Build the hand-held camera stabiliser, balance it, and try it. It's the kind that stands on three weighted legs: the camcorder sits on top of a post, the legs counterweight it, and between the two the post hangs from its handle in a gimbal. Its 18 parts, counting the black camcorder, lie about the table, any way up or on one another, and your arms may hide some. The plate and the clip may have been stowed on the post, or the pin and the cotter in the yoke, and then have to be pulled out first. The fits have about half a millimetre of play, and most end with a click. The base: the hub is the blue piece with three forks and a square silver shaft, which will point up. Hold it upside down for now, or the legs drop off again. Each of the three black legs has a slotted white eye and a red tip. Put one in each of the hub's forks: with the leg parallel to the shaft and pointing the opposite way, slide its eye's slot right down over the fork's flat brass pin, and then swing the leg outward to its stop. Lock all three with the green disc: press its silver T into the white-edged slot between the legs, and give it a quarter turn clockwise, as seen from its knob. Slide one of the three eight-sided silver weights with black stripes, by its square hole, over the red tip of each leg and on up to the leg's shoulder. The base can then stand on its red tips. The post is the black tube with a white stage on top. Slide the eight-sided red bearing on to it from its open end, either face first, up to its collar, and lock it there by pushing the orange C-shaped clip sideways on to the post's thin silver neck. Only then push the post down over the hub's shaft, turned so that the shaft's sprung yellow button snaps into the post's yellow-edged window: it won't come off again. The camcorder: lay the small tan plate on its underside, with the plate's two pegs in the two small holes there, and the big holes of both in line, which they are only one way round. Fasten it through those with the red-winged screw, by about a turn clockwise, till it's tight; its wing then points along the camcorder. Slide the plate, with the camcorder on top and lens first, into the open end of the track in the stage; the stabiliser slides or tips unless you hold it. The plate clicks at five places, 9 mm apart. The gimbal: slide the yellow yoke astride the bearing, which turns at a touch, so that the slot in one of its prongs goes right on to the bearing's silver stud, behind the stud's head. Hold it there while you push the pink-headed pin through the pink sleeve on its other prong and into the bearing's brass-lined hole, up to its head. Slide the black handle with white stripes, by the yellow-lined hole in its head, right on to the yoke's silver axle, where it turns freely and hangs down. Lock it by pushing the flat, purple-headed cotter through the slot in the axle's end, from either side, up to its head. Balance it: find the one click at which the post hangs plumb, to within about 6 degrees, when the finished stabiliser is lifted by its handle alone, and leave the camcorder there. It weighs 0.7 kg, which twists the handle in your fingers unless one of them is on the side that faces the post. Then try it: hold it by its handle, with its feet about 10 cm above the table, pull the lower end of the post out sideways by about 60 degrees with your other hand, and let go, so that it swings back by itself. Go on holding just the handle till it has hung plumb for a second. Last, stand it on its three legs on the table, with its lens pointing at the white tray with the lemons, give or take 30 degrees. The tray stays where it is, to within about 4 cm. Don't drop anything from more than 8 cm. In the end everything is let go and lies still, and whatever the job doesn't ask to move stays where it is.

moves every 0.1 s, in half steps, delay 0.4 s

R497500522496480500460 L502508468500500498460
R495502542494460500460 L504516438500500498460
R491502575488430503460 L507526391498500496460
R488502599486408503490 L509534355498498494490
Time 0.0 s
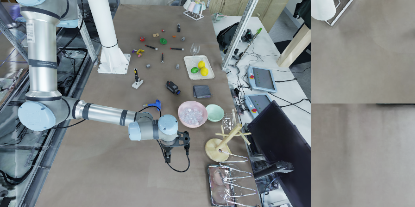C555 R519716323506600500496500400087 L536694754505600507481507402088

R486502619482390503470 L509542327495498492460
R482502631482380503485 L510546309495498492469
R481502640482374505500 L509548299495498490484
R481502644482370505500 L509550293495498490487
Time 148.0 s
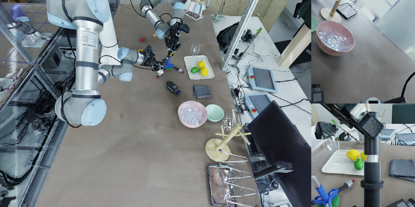C555 R512697474576557531529512405046 L528672473484561423424442470022

R500500500500500500466
R500498500500500500473
R500498500500500500473
R500498500500500500473
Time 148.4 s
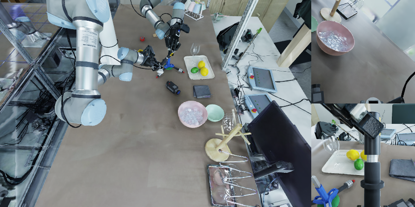C555 R512697474576557531529512405027 L528672473484561423424442470022

hold
hold
hold
hold
hold
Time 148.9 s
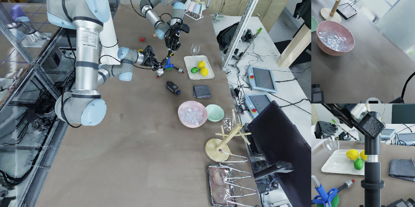C555 R512697474576557530529512405027 L528672473484561423424442470022

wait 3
L502500500500500500518
L500500500500500500518
L500500500500500500518
L500500500500500500518
L500500500500500500518
R498504500
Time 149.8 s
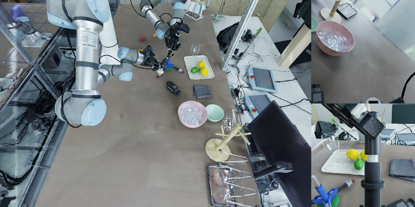C555 R512697474576557530529512405027 L528672473484561422424442470022

R498504500
R498504500
R498504500
hold
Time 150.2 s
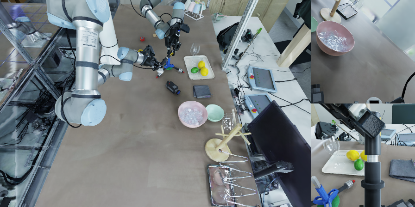C555 R512696474576557531529512405027 L528672473484561422424442470040

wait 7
L505486518
L508474534
L510458561502502498523
L513450583502500498523
L503464606502502496523
L492480621502504494523
L473512638501506490516
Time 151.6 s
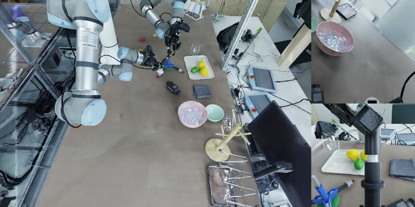C555 R512697474576557530529512405027 L528670475484561423424442471040

L457538649501506486500
L444562660501508484500
L435578667501508482500
L427586669503510482500
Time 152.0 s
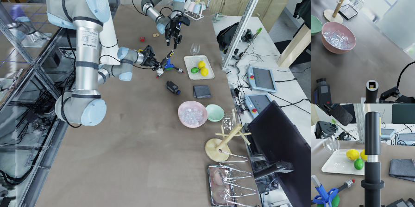C555 R512697474576557530529512405027 L529666486484562423423444471062

L423588673503510482500
L423588675503510482500
L425586677503510480500
L425584679503510480500
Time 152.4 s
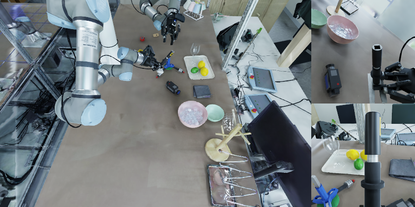C555 R512697474576557530529512405027 L522674507486563424418450473063

L425582681503510480500
L425580681503510480500
L427580681503510482500
L427578681503510482500
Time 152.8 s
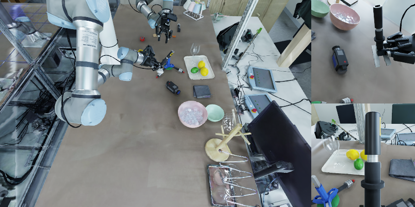C555 R512697474576557530529512405027 L513685528488565425413457476063

L427578681501510482500
L427578681501510482500
L427578681501510480500
L427578681503510480500
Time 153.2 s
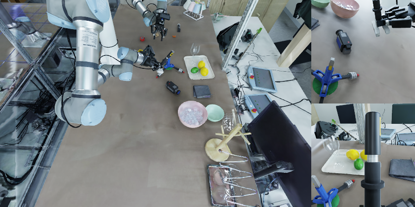C555 R512697474576557530529512405027 L505695550491567427409464479063

L427576681503510480500
L428576683503510480500
L428576683503510482500
L428576683503510482500
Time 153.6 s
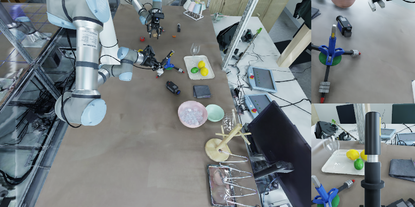C555 R512697474576557530529512405027 L496705572493568427406472483063

L428576683503510482500
L430580683503510482500
L430580683503510480500
L430580683503510480500
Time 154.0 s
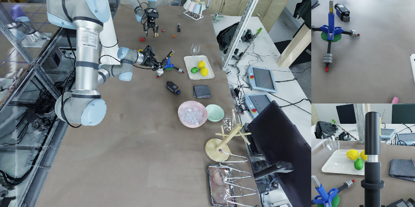C555 R512697474576557530529512405027 L488714593496570428403480487063

L430580685503510480500
L430578683503508482500
L429576681503508482500
L437568666501508484500
